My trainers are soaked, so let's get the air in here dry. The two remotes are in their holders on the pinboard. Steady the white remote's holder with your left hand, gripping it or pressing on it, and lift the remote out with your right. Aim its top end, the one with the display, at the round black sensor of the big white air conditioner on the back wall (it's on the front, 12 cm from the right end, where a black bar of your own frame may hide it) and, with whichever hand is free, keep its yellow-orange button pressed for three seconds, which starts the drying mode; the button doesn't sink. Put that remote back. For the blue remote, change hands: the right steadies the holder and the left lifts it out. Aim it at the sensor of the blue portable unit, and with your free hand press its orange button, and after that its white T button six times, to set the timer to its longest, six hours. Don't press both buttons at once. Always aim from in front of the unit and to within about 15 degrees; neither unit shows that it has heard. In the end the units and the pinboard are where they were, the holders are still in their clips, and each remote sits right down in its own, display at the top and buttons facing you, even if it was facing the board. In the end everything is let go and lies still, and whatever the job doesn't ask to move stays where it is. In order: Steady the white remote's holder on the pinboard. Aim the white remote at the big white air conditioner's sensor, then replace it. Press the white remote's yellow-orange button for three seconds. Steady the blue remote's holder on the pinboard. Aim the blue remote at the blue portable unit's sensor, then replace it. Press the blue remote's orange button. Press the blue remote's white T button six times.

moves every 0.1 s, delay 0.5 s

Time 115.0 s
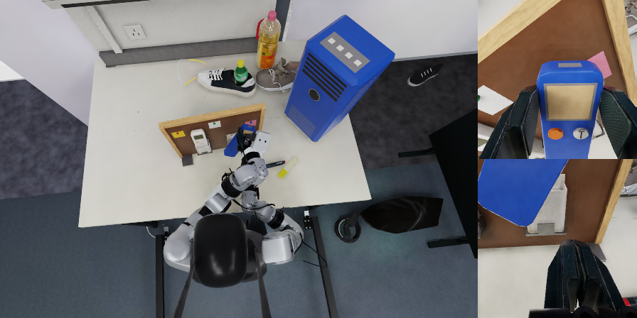C572 R503725325496519598599489506000e543726259 L505696342485532594584554495046e481695281

R499498496510505494500e489506489 L506526493491504503490
R499498498508504496500 L505522493492503501490
R498499499506503497500 L505518493493502500490
R498501499504502498500 L504514494494502500490
R498500498504502498500 L503512495495502500490
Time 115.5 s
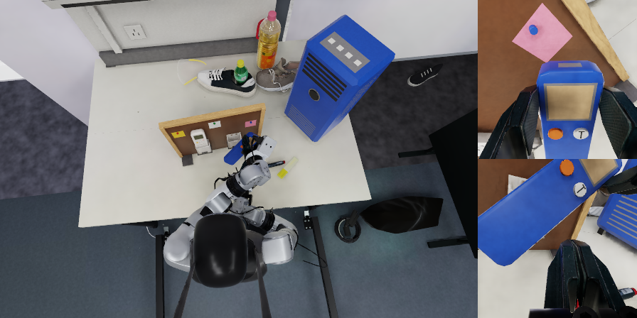C572 R504723323514501599594470487000e538727259 L509711340489547587575562476046e482694281

R498500498503502498500e492504491 L502511496496501500490
R498500498503502499500e491504489 L502511496496501501490
R500500499503502499500 L502510496496501501490
R500500500503501498500 L503510496496501500490
L502506497
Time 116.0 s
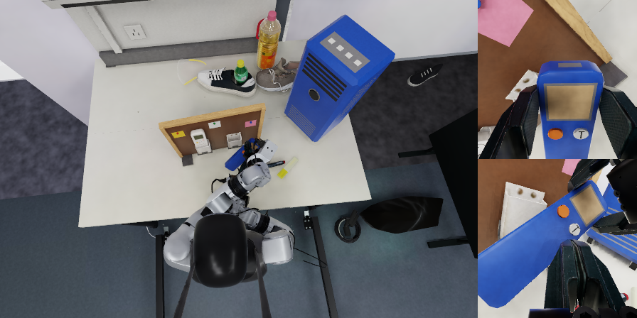C572 R504722322518492598592466480000e535729257 L510718337492555583573560467046e482695280

R499501499 L501503498
R499501498 L501501499
R499501498
R499501498
hold
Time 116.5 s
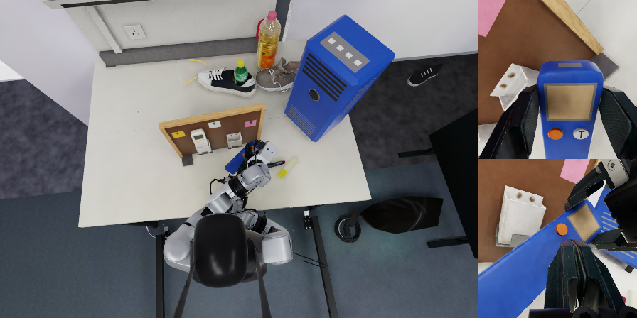C572 R503722322520487597591465476000e533730256 L511721336492560580573558464046e482695280

hold
hold
hold
R500498505
R501495510
